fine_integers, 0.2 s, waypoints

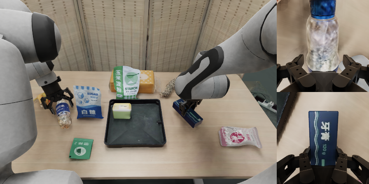R 491 -212 70, 2 0 -100, 56 -83 1, 47. L 493 421 26, -31 -33 -89, 46 -87 17, 85. Camera -73 26 722, 72 1 -69, 5 -100 3
49143,-21212,7012,30051,9120,293,4668,49332,42112,2624,27525,6179,-5561,8460

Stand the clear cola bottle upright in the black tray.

48862,-21146,8241,30113,8992,11,4652,49322,42216,2829,27506,6219,-5507,8478
